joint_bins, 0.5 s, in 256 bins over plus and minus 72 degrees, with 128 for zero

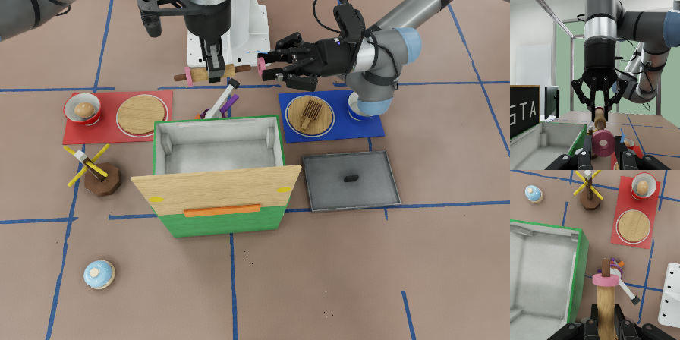R joints 34 -32 107 -125 112 145, 405 -29 308, 0 -1 -100, -99 -16 1, 24. L joints -29 -115 -82 -209 -100 -19, 386 75 296, 16 -99 1, -99 -16 0, 36. Camera 844 2 810, -41 7 -91, 6 100 4

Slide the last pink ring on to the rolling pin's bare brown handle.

128 128 128 128 128 128 0 128 126 128 130 128 128 0
